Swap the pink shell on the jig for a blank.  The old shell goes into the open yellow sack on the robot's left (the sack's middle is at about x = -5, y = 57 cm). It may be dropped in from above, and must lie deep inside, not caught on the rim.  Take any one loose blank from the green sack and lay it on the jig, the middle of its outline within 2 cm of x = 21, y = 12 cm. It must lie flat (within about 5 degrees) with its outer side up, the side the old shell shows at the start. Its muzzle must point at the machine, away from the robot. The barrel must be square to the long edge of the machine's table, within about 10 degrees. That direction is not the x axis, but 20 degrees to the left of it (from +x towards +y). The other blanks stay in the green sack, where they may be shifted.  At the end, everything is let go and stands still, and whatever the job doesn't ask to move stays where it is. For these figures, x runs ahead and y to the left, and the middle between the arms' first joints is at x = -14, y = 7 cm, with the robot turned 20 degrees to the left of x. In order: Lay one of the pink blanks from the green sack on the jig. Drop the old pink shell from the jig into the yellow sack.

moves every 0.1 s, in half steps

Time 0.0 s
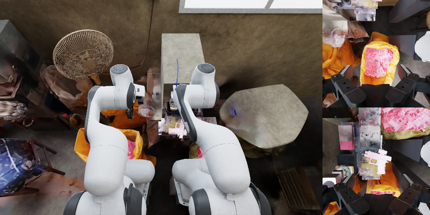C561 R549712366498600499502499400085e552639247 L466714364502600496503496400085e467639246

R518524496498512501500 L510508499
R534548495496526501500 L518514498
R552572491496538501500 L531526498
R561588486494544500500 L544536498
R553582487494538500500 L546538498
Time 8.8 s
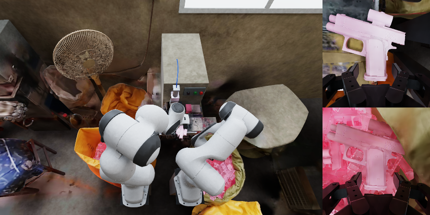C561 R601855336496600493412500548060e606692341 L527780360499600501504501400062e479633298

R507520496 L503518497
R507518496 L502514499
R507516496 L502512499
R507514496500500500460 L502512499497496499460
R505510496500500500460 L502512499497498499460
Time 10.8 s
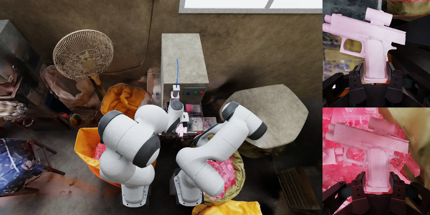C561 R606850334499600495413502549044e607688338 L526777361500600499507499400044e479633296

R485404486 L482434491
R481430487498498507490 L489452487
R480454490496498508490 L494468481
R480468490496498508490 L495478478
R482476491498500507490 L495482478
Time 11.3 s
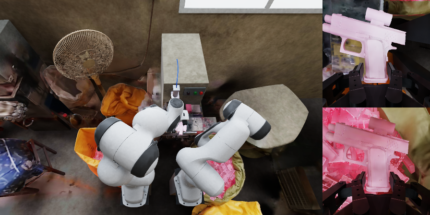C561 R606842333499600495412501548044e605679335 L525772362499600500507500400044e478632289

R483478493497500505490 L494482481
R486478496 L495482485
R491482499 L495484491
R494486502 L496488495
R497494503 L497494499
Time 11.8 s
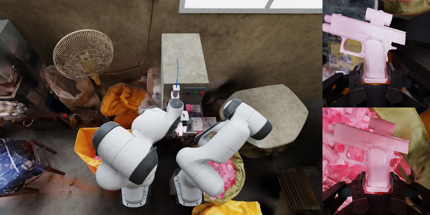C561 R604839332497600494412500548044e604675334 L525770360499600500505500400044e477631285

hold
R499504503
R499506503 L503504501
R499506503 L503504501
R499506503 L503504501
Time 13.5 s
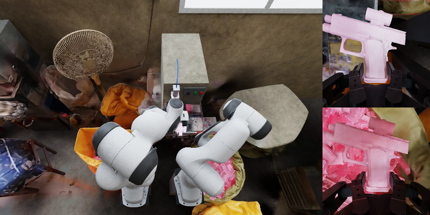C561 R604839332496600494412500548044e604675334 L525770360500600499505499400044e477631285

hold
hold
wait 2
R501470502498490501490 L470496504499504498490
R500440506496480501490 L439492506499508498490
R500430506496476501490 L430492504499508498490
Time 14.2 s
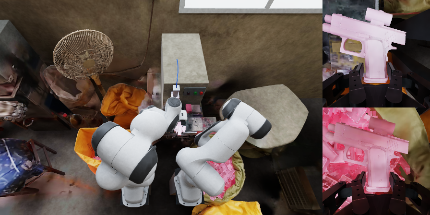C561 R604838333497600493411501545044e602673334 L522770362501600499503498400044e477631285

R494408508495470504490 L411492500500510500490
R487394506493468504490 L403490494502512499490
R484386503493464504490 L396488492502512499490
R483404499493472504490 L418488489502510499490
R478404499496470506490 L418490487502510499490
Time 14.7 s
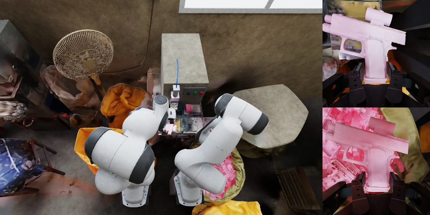C561 R604825336499599490405502530044e589659332 L506770364502600497497498400044e474631283

R474406498494468506490 L416496488502512499490
R474402498494464508490 L406500489502512499490
R476418497496472506490 L422500488503508501490
R471418501496472508490 L421504490503510501490
R466418499496468508490 L417508492504512501490
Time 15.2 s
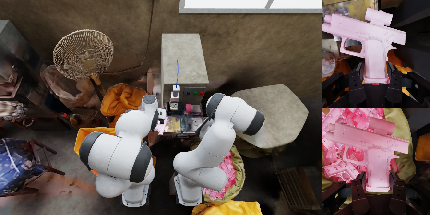C561 R603814338499599487401501515044e577648327 L493771364503600496492496400044e472631282

R464414499494464508490 L407512493505514503490
R468428498496472508490 L422510494505510503490
R462428500499472509490 L420514493505512503490
R458430499499470509490 L420520495505514503490
R453426499497468509490 L410526494503514503490
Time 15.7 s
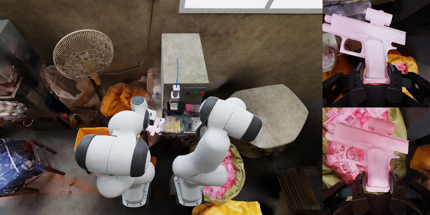C561 R599802341500599484400499494044e567639316 L478774364504600497485498401044e469631283

R459438497499476509490 L429524494503512503490
R454438501499476509490 L427530495501512504490
R449438500499474509490 L425534495503512503490
R446434501499470509490 L416540494503514503490
R453444499499478509490 L432532493501510504490
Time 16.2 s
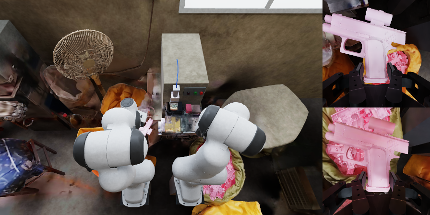C561 R594793343500598482403496477044e563634303 L463779364504600498480498402044e467631289

R451444499499476509490 L430536493501512504490
R449446500499472509490 L429538494501512504490
R446444501499466509490 L419542497503514503490
R453454499500472506490 L436534498501512504490
R449454498500470506490 L432536499501512504490
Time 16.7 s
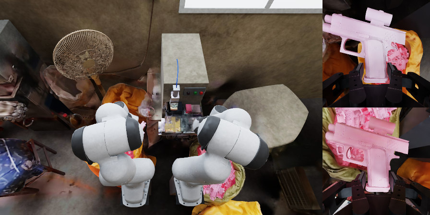C561 R589786346500598482407494465044e561632293 L451785363503600498475499403044e463632296

R446454497498468507490 L431540502501514504490
R441450499499464509490 L421544503501514502490
R451458497498470507490 L435536502501512502490
R449460498501470508490 L434540503501510502490
R446460497499468509490 L432544504503510501490
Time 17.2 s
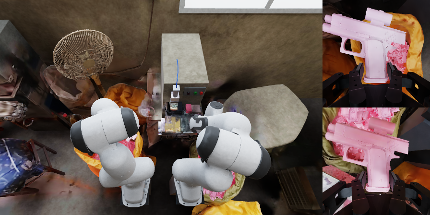C561 R581779349501598482415492448044e560631284 L437791362502600498468499405044e459635306

R438458497499464509490 L425548504503512501490
R448466494498472507490 L442540502501508502490
R442466496501470508490 L439544501501510502490
R439468495499468509490 L438546504503510501490
R432466497499466511490 L428550505503512501490
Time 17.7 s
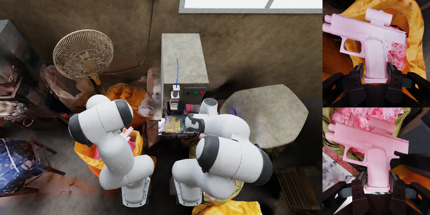C561 R574774352503598483426491434044e559631279 L424799361501600498463499407044e452639315

R441472494499474509490 L444542504503510501490
R439472495499472509490 L442546504503510501490
R437474494499470511490 L443548506503510501490
R429472496499466511490 L434554505503512501490
R441476494499474509490 L447544507502510499490
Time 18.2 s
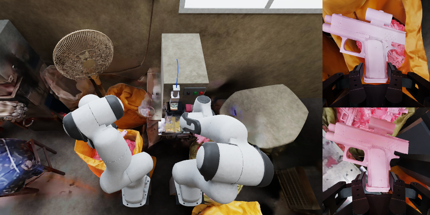C561 R564771355504599484438490422044e559631276 L411806359501600498458499409044e443645322

R431476495499468509490 L445548506503512501490
R422476499499462509490 L444554508503514501490
R430478498499466509490 L454546509503512501490
R420480499499462509490e513504483 L465546509503512501490
R413480504499458509490 L474544511503514501490
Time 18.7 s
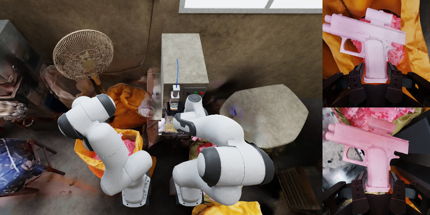C561 R552769357505599487456490411044e560631275 L401815357500600498453499412044e433652326

R427482501499464509490 L485534513504512501490
R421486503500462506490 L494522515504510501490
R417492504500458506490 L499510515504506501490
R430494504500466506490 L501502515503506501490
R422504507502462506490 L503498516503504501490
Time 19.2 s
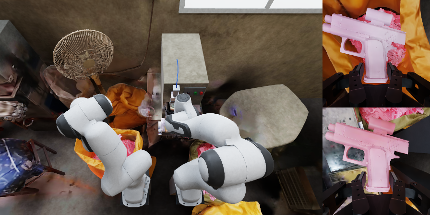C561 R538767359506599490477491403044e560631276 L399818357501600498450499413044e430656328

R417512511502458506490 L504496513
R431514508501466504490 L504496513
R425524510501462504490 L506494511503502501540
R426532512503460503490 L503492508503502501540
R437530508501466502490 L503492503503500501540
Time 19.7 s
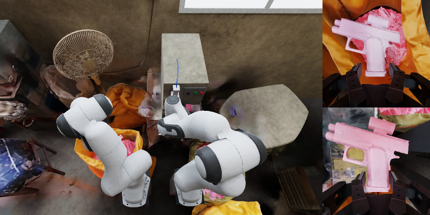C561 R526770361507600495500495400044e557631282 L400818359500600499448499415056e430656328

R445536506500466500490 L503486501502498499533
R453538505502468499490 L502482499500498500524
R458538507503470501490 L501478497500498500516
R466536505502474499490 L501476497500498500507
R478530505502478499490 L501468497
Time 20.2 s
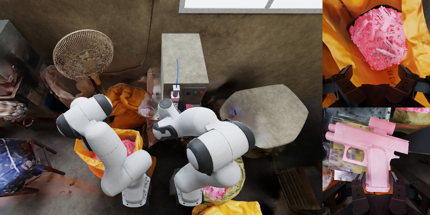C561 R517776362507600499516498401044e551631290 L399817360500600500448500415085e430655328

R487524504501482497490 L503464495
R493520504501484497490 L506462492
R495518504501486497490 L509460489
R494516502500486500490 L510460486
R494516502500486500490 L511460484
